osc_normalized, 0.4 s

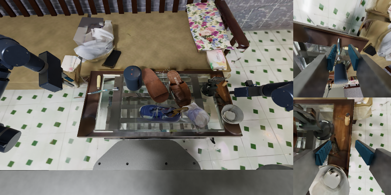R 525 -485 95, 45 11 -88, 11 -99 -6, 50. L 553 389 150, 17 -21 -96, 96 27 11, 24. Base. Head 0 63. Camera 153 -1 751, 46 0 -89, 0 -100 0

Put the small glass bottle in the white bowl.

[0.286, -0.042, -0.051, 0.013, -0.313, 0.468, 0.07, 0.000, 0.000, 0.000, 0.000, 0.000, 0.000, 0.48, 0.000, 0.001, -0.003, 0.000, 0.000]
